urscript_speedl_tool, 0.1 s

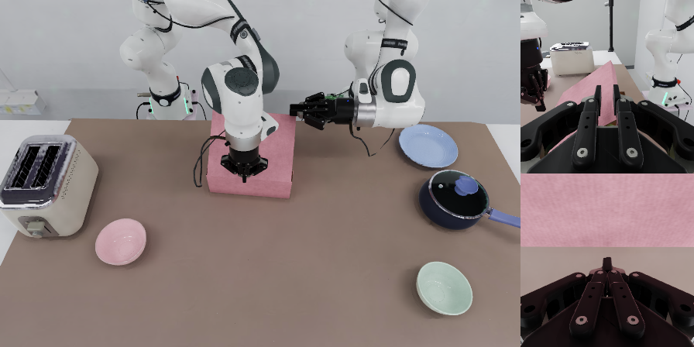R -32 768 532, -1 100 0, 100 1 -9, 0. L 107 657 692, -99 8 9, 9 2 100, 18. Camera 900, 1 81 58, 100 -2 0

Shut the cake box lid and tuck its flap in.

speedl(in_tool([0.000, 0.000, 0.000, 0.00, 0.00, 0.00]), a=5) # right
rq_move(255) # right
speedl(in_tool([0.000, 0.002, -0.004, 0.00, 0.00, 0.00]), a=5) # left
rq_move(204) # left
